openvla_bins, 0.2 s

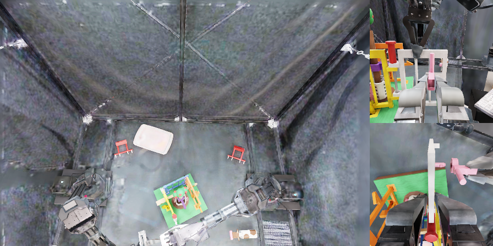R -31 475 955, -5 37 93, -96 24 -15, 8. L -85 534 964, 96 -24 15, 28 86 -43, 9. Camera 1249, 3 -44 -90

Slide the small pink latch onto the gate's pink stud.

128 128 128 128 128 128 0 128 128 128 128 128 128 0
